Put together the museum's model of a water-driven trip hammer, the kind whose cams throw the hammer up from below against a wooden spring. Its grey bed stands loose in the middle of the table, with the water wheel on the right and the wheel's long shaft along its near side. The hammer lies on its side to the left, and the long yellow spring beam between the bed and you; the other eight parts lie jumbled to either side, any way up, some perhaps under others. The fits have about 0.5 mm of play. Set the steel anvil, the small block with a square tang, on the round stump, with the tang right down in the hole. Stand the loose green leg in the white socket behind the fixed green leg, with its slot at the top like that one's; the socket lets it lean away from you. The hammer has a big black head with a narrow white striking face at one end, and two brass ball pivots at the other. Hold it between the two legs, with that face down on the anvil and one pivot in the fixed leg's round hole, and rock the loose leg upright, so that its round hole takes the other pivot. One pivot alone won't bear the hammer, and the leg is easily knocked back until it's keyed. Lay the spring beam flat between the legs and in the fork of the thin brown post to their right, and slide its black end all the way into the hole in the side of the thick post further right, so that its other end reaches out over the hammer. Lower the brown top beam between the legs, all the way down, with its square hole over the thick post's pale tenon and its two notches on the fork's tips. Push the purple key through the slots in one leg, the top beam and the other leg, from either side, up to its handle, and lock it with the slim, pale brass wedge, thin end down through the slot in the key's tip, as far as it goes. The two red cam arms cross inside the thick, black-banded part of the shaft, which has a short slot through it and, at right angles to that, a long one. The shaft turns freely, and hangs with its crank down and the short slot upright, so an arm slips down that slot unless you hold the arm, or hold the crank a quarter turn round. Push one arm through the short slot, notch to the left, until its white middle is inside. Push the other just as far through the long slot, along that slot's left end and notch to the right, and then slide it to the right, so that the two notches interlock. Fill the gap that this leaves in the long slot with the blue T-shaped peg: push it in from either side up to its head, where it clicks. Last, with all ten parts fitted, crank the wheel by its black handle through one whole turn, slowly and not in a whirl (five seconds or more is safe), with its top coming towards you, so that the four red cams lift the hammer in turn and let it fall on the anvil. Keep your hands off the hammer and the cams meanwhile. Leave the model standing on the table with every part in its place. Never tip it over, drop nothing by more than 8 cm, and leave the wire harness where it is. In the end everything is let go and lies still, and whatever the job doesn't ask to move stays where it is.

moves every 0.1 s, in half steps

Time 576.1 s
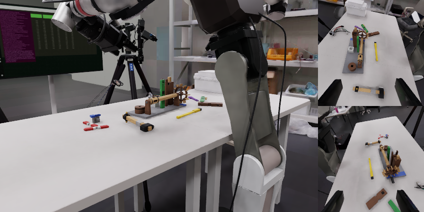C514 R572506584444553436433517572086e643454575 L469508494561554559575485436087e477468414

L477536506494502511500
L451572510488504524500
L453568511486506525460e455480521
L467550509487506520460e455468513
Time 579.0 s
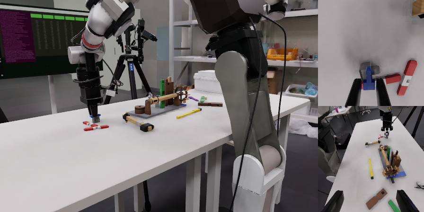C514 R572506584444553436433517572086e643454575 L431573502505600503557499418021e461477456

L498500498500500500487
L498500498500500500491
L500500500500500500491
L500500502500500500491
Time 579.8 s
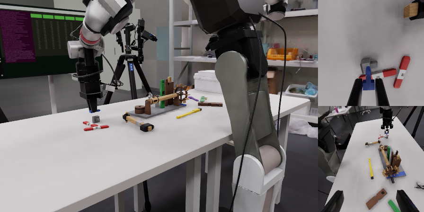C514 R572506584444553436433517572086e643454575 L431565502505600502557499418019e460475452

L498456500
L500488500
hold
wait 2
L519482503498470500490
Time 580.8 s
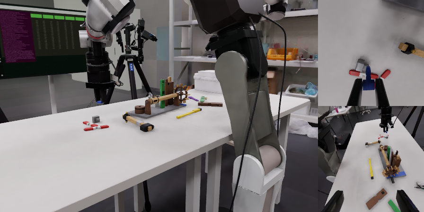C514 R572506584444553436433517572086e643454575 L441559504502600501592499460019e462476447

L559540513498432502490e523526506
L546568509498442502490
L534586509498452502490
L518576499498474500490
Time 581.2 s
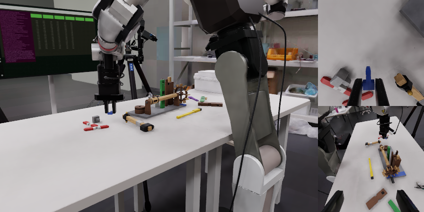C514 R572506584444553436433517572086e643454575 L449572506500600500600500498019e468482451

L508554501500494500490
L496532501
L498522502
L498510502
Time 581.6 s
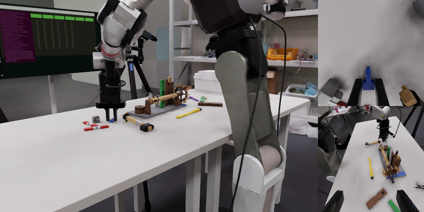C514 R572506584444553436433517572086e643454575 L449579506500600500600500500019e470485454

L500504502
hold
hold
L500502500500500500514
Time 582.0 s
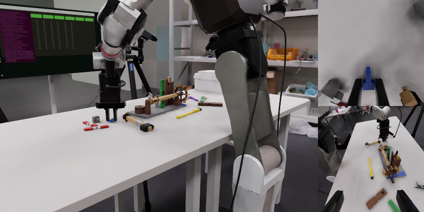C514 R572506584444553436433517572086e643454575 L449579506500600500600500500020e470485454

L500502500500500500512
L500500502500500500508
hold
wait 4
L500472500
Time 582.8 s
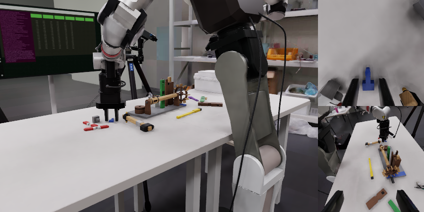C514 R572506584444553436433517572086e643454575 L450578506500600500600500500030e470484454

L500444498
L475432498500496500510
L457434495500492500510
L449458496502466500506
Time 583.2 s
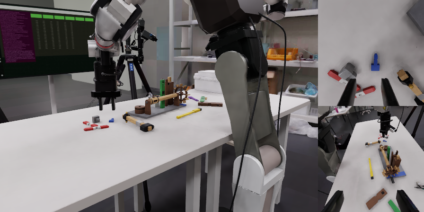C514 R572506584444553436433517572086e643454575 L444566505500600500600500507039e466481450

L455482497502442500500
L463502496500434500500e492494511
L465508497500434500500e490494516
L465522495500436500500
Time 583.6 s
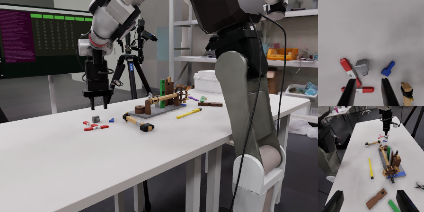C514 R572506584444553436433517572086e643454575 L436567504500600500586500551039e465480452

L465532497502436500500
L482522501500464500500
L494506501500490500500
hold
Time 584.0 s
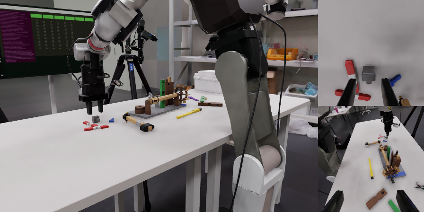C514 R572506584444553436433517572086e643454575 L433570504500600500573500569039e466481456

hold
hold
L498512500500500498492
L498526502500500498492
L501532504500500500494
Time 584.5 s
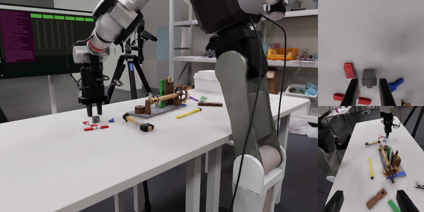C514 R572506584444553436433517572086e643454575 L433574504501600500572499569032e466482458

L502534502
L500528500
L500522502
L500510502
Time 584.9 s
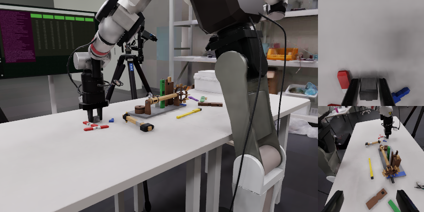C514 R572506584444553436433517572086e643454575 L433579504500600500572500569031e467483462

hold
L500500500500500500483
L500500500500500500483
L500500500500500500489
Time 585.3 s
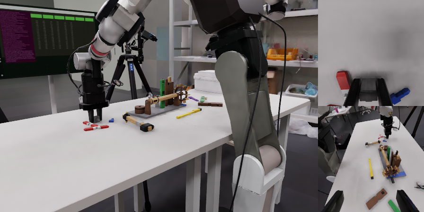C514 R572506584444553436433517572086e643454575 L433579505500600500572500569026e467483462

L500500500500500500489
L500500500500500500489
L500488500
L500474500
L498452498
L498436498
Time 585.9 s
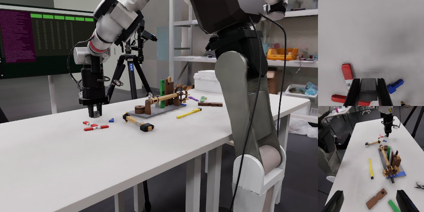C514 R572506584444553436433517572086e643454575 L433572505501600500572500569026e466482458

L498458500
L500488500
hold
hold
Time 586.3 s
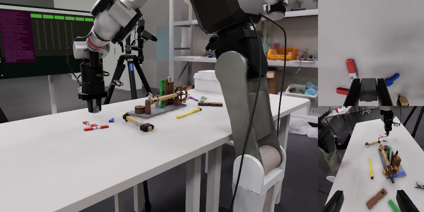C514 R572506584444553436433517572086e643454575 L433569505500600500573500569026e465480454

hold
L499502456500524500490
L495506414500548500490
L494510398498558500490
L496508412500562500490
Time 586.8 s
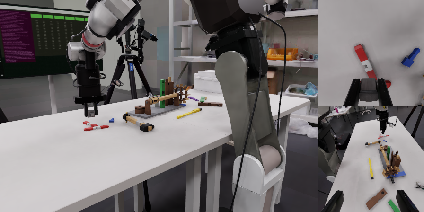C514 R572506584444553436433517572086e643454575 L432570490500600501592499540026e464477443

L496506422500562500490
L496506422498562500490
L499506427500562500490
L499506427500562500490
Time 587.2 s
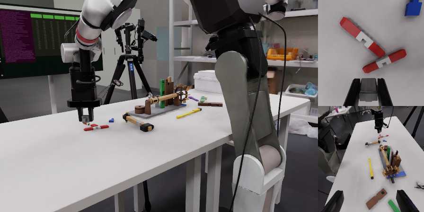C514 R572506584444553436433517572086e643454575 L431571475500600501600500493026e464471433

L498506425500562500490
L496504424500562500490
L495506418498562500490
L496506412498562502490
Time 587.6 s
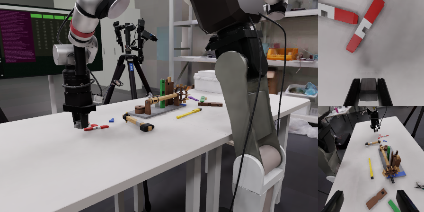C514 R572506584444553436433517572086e643454575 L430572460500600501585500448026e464466425

L496510412500552502490
L497512413498540500490
L498524448498520500490
L499534482
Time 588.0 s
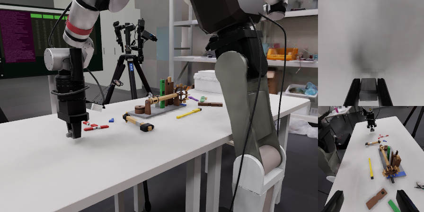C514 R572506584444553436433517572086e643454575 L430575446500600500571500429026e465464422

L501530504
L496518503
L498508500
L500504502
